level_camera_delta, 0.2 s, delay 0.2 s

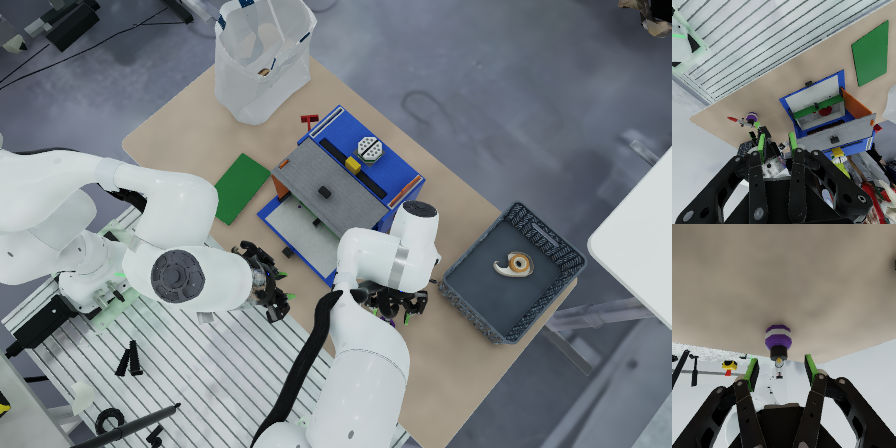R 133 1109 100, -9 86 -50, 99 1 -16, 68. L -103 889 137, 29 95 11, -34 0 94, 37. Camera 1183, 0 96 29, 100 0 0

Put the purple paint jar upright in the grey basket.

R492541490500509500499 L500500500500500500501
